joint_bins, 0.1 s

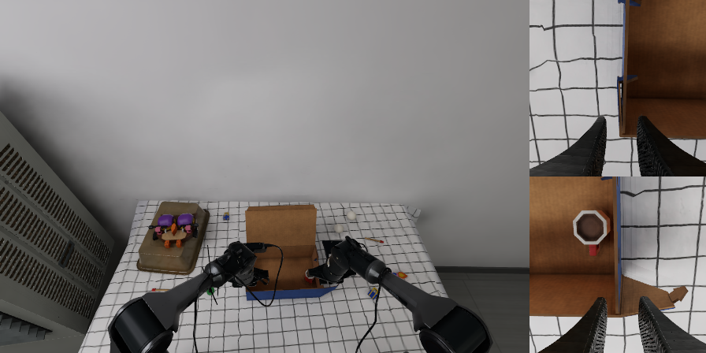R joints 31 88 -57 0 58 27, 245 -150 117, 5 6 -100, 6 -100 -5, 22. L joints -40 90 -60 2 59 -45, 232 112 122, 8 1 -100, 8 -100 0, 21. Camera -67 48 936, 69 1 -73, 1 -100 0

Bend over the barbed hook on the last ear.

127 128 128 127 128 141 56 128 128 128 128 128 128 56
